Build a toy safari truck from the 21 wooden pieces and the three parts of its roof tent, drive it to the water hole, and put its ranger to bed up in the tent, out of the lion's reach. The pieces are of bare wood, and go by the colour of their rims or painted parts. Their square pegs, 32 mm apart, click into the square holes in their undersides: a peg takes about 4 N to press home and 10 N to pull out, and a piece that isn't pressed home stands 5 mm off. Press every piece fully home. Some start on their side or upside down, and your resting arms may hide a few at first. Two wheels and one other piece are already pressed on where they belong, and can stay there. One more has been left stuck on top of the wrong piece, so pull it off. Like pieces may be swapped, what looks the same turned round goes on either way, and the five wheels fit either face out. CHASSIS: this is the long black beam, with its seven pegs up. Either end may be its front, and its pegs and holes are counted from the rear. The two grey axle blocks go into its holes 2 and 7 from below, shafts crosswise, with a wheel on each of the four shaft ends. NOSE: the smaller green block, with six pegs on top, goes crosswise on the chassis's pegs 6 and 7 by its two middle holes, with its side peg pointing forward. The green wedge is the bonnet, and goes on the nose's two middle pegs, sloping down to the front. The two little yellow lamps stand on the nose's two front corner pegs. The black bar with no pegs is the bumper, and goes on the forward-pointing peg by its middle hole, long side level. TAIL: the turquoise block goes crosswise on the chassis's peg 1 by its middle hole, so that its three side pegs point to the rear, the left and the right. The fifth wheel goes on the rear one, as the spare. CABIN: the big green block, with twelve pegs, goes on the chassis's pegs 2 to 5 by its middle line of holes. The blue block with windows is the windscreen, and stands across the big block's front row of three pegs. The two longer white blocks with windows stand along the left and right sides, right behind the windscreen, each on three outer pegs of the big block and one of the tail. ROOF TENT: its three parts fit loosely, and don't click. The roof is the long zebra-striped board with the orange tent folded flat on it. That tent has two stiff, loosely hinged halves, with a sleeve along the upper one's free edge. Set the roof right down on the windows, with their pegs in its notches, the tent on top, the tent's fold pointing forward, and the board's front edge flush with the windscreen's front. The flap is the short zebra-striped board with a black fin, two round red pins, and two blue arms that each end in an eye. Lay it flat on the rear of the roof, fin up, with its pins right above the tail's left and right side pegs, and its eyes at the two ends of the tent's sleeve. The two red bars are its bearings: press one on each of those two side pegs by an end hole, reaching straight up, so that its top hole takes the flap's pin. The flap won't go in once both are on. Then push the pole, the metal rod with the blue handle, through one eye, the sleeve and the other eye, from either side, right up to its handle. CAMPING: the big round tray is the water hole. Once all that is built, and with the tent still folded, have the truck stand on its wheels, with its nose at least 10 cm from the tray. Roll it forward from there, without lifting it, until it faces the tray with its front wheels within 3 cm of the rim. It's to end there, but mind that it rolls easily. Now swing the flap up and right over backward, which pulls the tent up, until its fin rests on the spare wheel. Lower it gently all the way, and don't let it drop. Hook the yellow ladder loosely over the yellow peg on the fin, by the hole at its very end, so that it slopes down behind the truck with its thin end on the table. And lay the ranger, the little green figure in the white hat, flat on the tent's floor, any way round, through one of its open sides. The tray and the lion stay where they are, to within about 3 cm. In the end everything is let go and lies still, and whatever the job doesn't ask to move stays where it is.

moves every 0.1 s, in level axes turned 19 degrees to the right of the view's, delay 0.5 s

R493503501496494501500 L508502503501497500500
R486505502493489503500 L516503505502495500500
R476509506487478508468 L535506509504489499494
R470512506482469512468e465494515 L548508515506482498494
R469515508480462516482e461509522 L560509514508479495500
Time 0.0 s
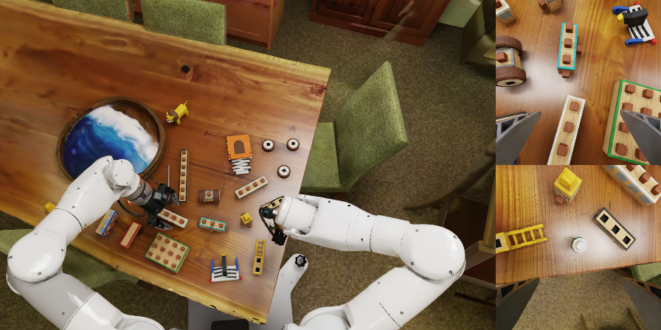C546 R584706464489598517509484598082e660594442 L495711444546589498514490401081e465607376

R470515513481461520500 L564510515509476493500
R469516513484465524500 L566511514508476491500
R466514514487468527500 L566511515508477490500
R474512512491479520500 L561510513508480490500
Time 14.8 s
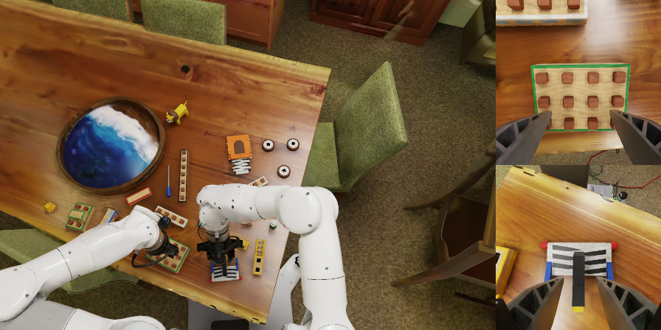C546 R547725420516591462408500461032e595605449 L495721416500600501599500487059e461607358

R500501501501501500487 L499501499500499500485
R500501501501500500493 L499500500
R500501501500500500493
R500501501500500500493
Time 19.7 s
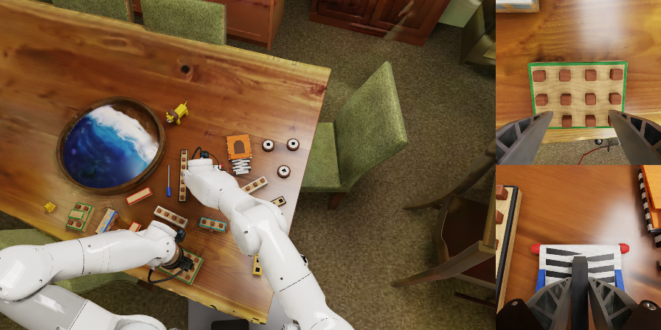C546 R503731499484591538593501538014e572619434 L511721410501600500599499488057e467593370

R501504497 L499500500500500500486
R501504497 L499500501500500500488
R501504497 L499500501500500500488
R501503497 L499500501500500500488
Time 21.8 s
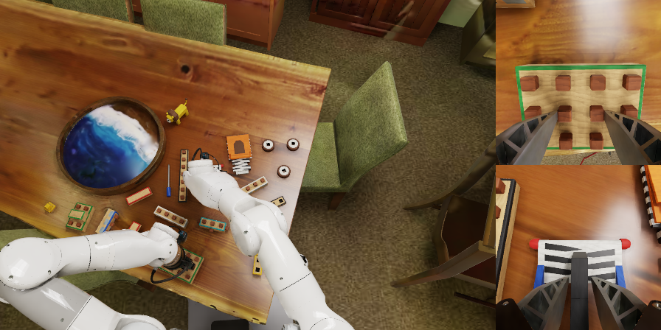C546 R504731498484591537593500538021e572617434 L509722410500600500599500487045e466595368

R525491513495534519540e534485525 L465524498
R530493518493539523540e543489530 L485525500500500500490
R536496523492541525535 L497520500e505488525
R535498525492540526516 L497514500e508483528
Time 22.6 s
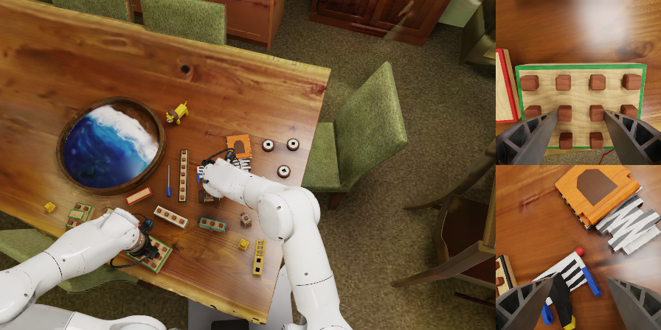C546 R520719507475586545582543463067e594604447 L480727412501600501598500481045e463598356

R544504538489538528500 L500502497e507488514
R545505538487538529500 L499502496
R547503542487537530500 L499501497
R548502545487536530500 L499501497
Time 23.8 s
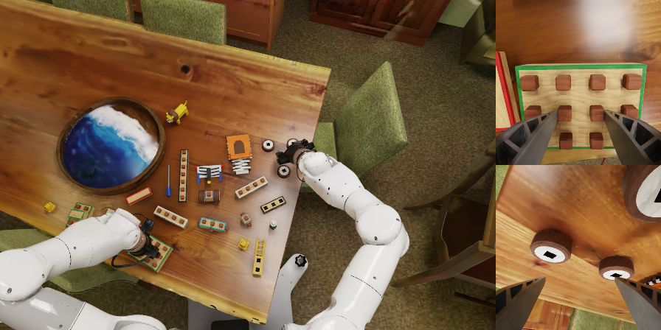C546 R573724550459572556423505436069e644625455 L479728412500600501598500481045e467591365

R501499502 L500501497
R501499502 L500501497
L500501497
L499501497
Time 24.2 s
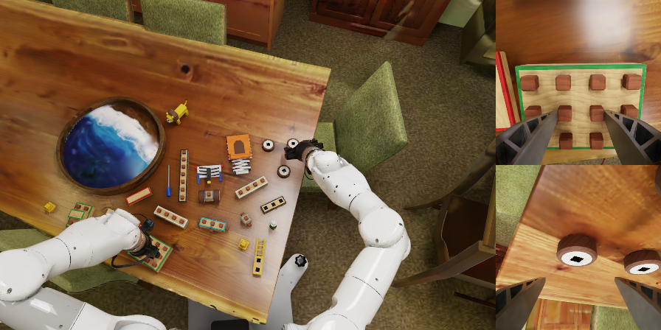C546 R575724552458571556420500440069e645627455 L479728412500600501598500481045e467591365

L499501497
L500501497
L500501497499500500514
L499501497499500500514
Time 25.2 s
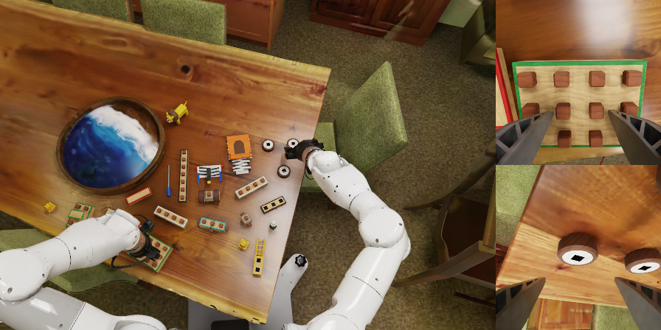C546 R575724552458571557420500440069e645627455 L479728411500600500598500481057e467591365

L500484500
L502476503500508499500
L503471504500515497500
L502479517501529495492e513482510
L503490526501540493492e514487528
L500498532502543494495
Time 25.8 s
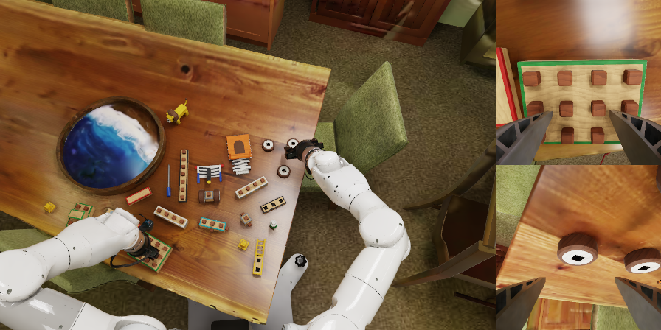C546 R575724552458571557420500440069e645627455 L479725411500600500598500481058e468589364

L501503536503543493500
L502507539504543493500
L501509542506542493500
L501510541507539493500
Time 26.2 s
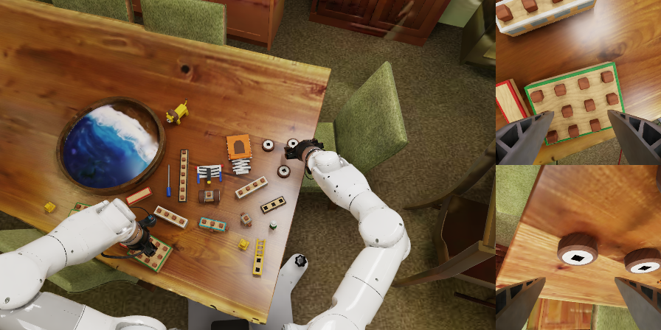C546 R575724552458571557420500440069e645627455 L481716418508600499581493442051e472584367

L501509540507536493500
L500506531506525495500
L499503523504515498500
L499501511502507499500
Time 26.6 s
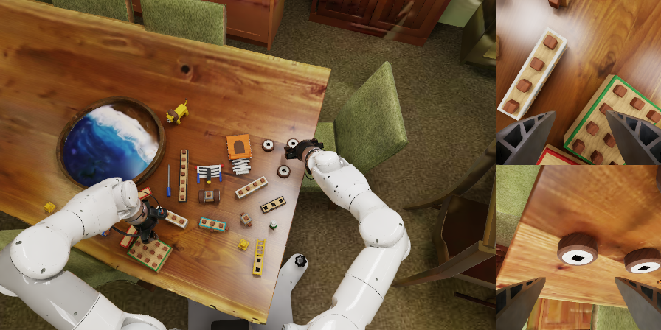C546 R575724552458571557420500440069e645627455 L483719433519598497528492404051e475588381

L500500504
hold
hold
hold
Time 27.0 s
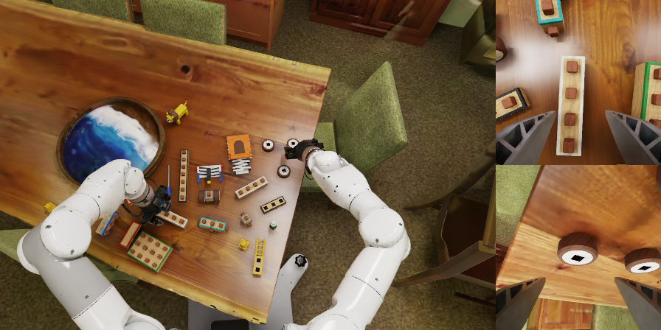C546 R575724552458571557420500440069e645627455 L484722447526597496487499401051e476595391

L501508499
L502516500
L503523499
L503526500
L503522499
L502515500
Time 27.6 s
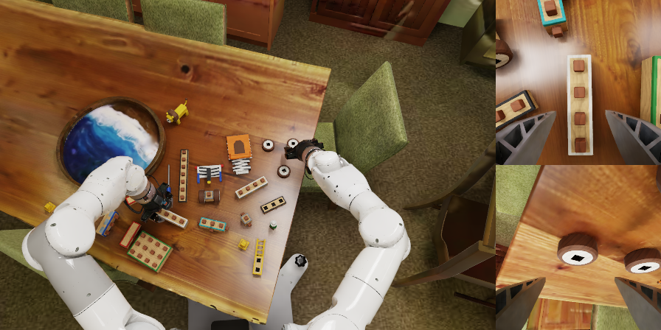C546 R575724552458571557420500440069e645627455 L484723447526597497487500401051e477597393

L501507502500500500468
L500502501500500500468
L501499501500500500481
L501499501500500500488
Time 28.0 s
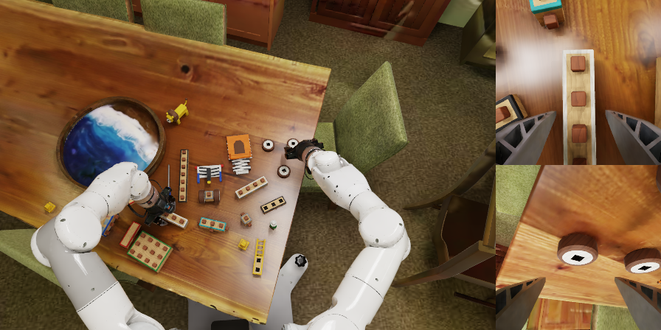C546 R575724552458571557420500440069e645627455 L485732446526596496487500401051e477601395

L501499501500500500488
L501499501500500500488
hold
hold
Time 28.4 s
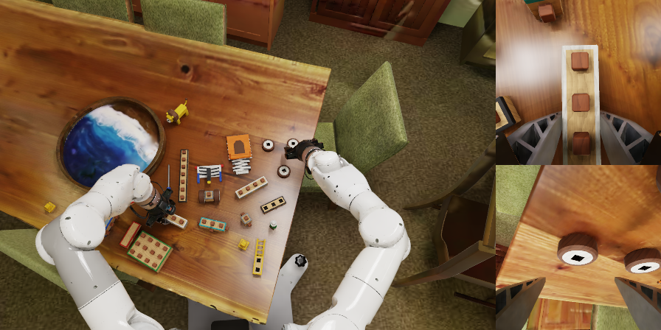C546 R575724552458571557420500440069e645627455 L485734447526597496487500401031e477603396

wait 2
L500492500
L500484500
L500471491
L501462481500501500490
L503463461
L505468443500503500490
L507483432499503499490
L508493432499503499490
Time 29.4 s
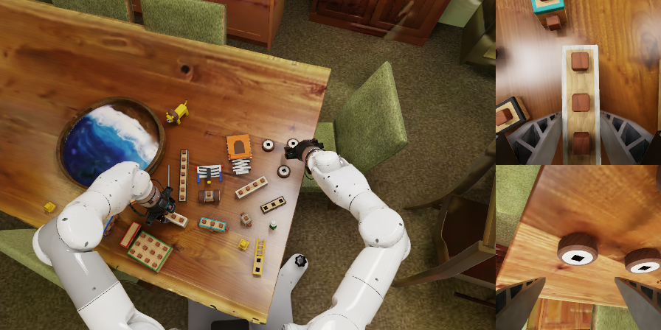C546 R575724552458571557420500440069e645627455 L486725445526597497486500401031e476596389

L506508445e488500458
L505518463e489509475
L503518480
L501515490
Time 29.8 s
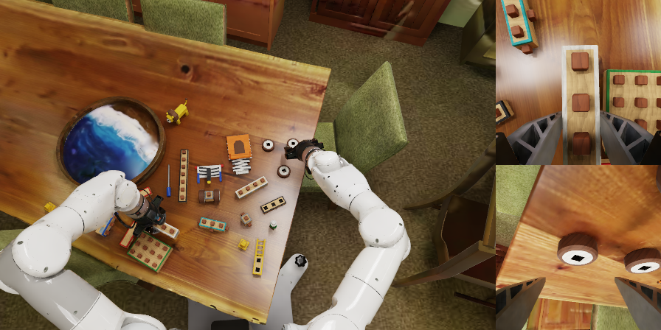C546 R575724552458571557420500440069e645627455 L486713427524597497483501401031e473586375

L500509496
L500504498
hold
hold
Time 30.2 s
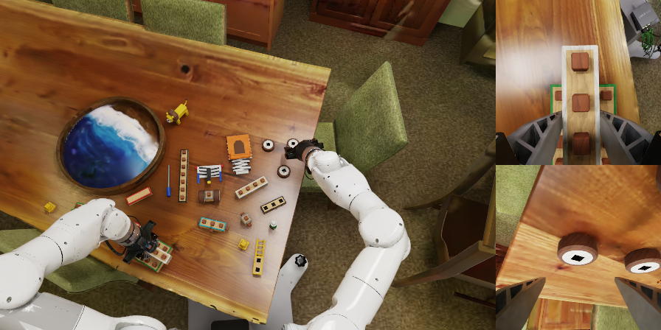C546 R575724552458571557420500440069e645627455 L488718410525597495481500402031e470585362

L497500493501501500490
L495500486
L497504483
L497508484500501500490
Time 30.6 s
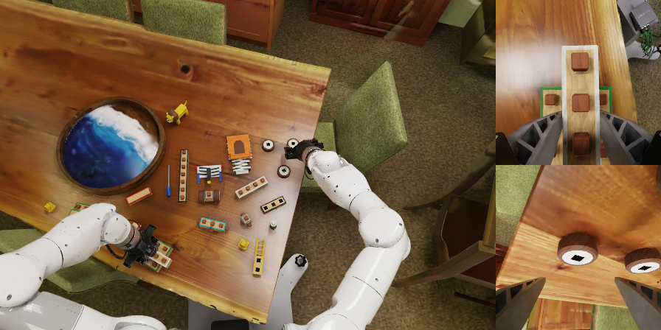C546 R575724552458571557420500440069e645627455 L488720409525597495481500402031e469586361

L499505490
L501502496
hold
hold
hold
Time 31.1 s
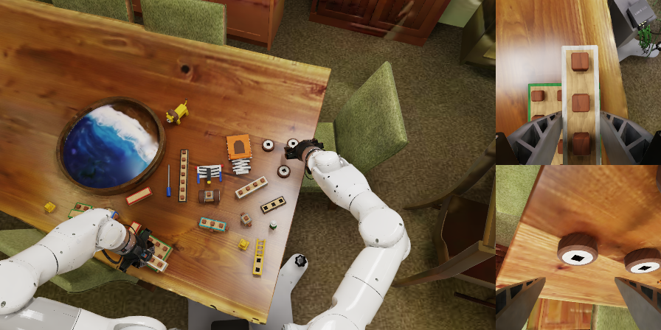C546 R575724552458571557420500440069e645627455 L485721404524597495480500402031e468586358

L502502500
L502504500499500500490
L501504500
L500503500
L499504500
L499506500
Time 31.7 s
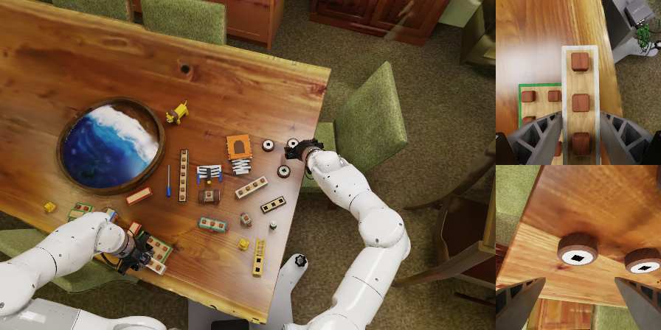C546 R575724552458571557420500440069e645627455 L486722403525597495480500402031e468587358

L499504500
hold
hold
hold
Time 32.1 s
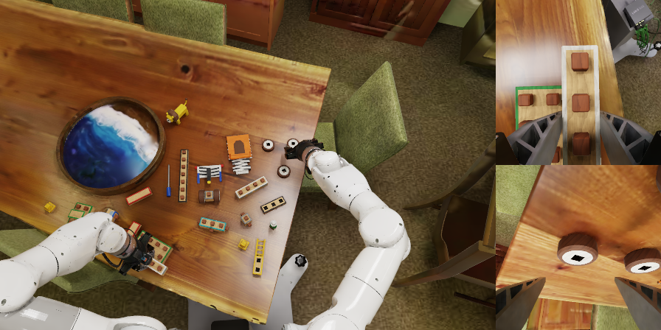C546 R575724552458571557420500440069e645627455 L486723403525597494480500402031e468587359

L500503499
L500505498
L500506497
L500508496499500500490
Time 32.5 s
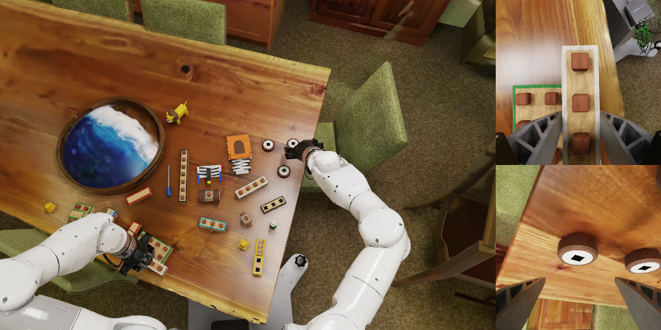C546 R575724552458571557420500440069e645627455 L486724403524597495480500402031e467588359

L500507496
L501503496
L501503496
L500503496
L500503496
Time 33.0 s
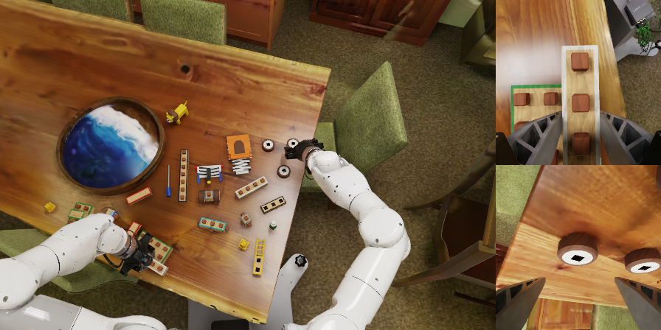C546 R575724552458571557420500440069e645627455 L486726403524597495479500402031e467589360

L501503496
L501503496
L500503496
L501502498
L501500500500500500490
L501500500500500500514
L501501500500500500514
L500501499500500500510
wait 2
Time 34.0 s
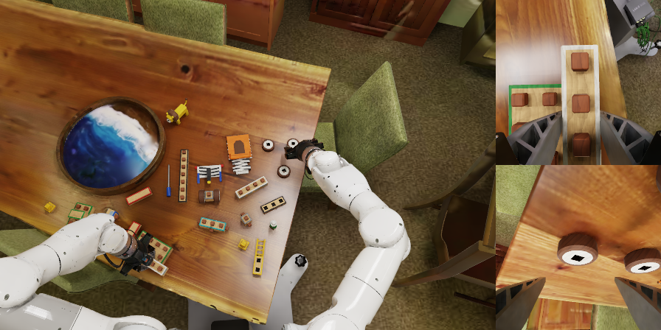C546 R575724552458571557420500440069e645627455 L486726403524597494479499402031e467590360

hold
hold
L500492500
L499485500
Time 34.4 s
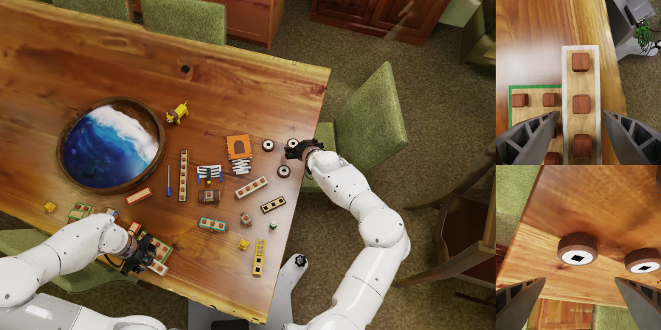C546 R575724552458571557420500440069e645627455 L486727403524597494479500402043e467589360

L498479501
L498476502499498500500
L502479515499493500506
L507485527498490500506
L513491546498488500500
L518496558498487500500
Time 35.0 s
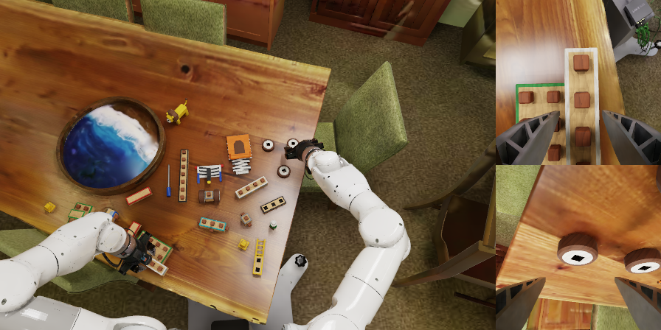C546 R575724552458571557420500440069e645627455 L485721403524597495479500402043e468587359

L522500564498487500500
L522502564498488500500
L523504564498489500500
L522505564499489500500
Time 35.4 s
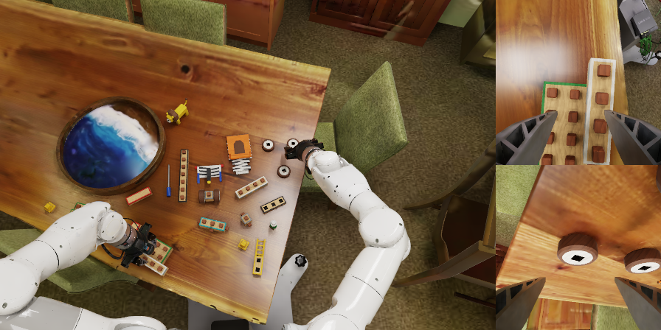C546 R575724552458571557420500440069e645627455 L488715414525597495494497400049e471585365

L523506564499489499500
L523506564498489499500
L521505561498490500500
L520504557499491500500
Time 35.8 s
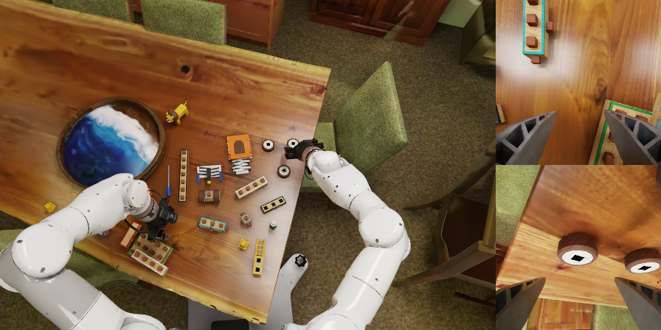C546 R575724552458571557420500440069e645627455 L497716440526596497513493401049e476590385

L514502541500494500500
L509500527500496500500
L504499513
L503500505
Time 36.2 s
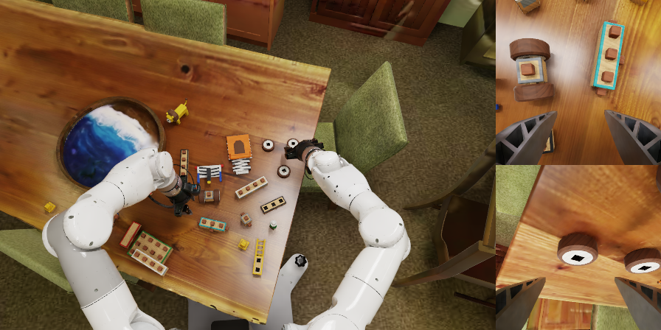C546 R575724552458571557420500440069e645627455 L506719465527596498529489405049e485599402

hold
hold
hold
hold
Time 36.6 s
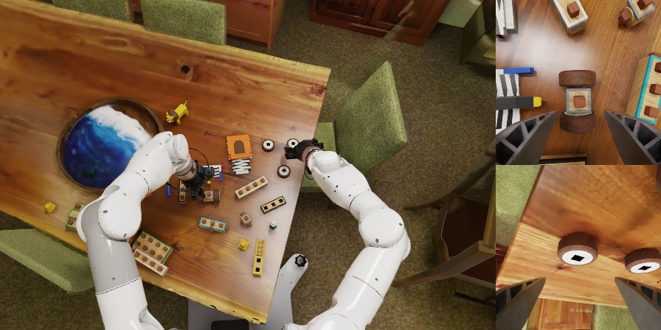C546 R575724552458571557420500440069e645627455 L510719477527596499535489407049e492606410

hold
hold
hold
L501508499
L503515499501500499500
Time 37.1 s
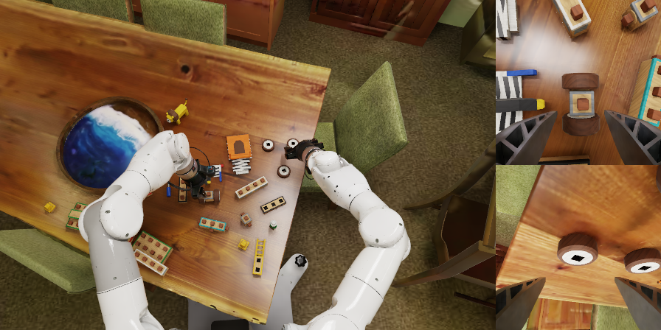C546 R575724552458571557420500440069e645627455 L510719477527596499535489407049e493607411

L505522498
L505525498
L503522498
L502515500
L500507501500500500470
L500502501500500500470
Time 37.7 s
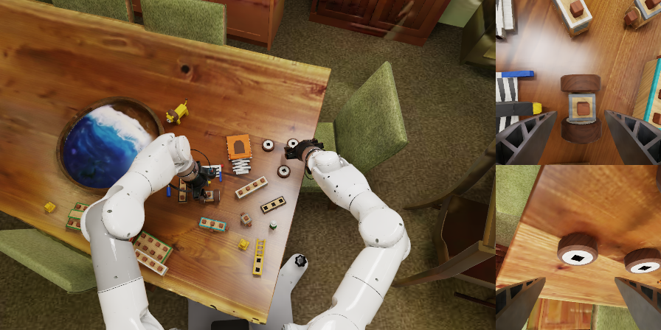C546 R575724552458571557420500440069e645627455 L512726477528596500535489407049e493610412

L500499501500500500482
L500499500500500500487
L500500500500500500487
L500500501500500500487
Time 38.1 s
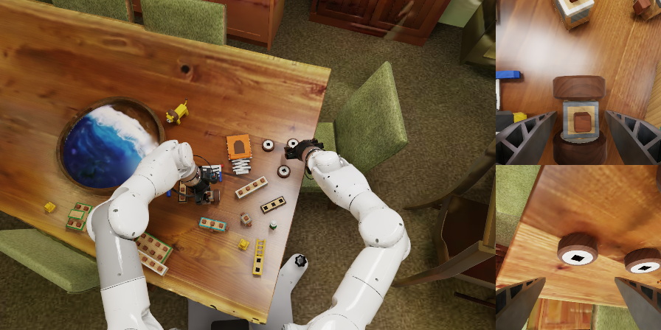C546 R575724552458571557420500440069e645627455 L513732476528596499535489407037e493613413

hold
hold
hold
hold
L500492499
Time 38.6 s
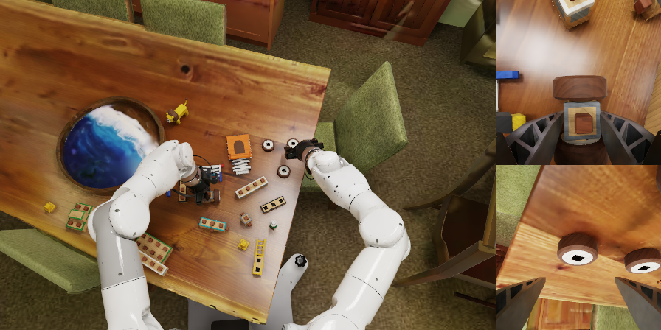C546 R575724552458571557420500440069e645627455 L513731476528596499535489407033e494614413

L500485500
L495474495501496501490
L491468488501491502490
L479473469502485503490
L470483452502480503490
L467496441501479502490
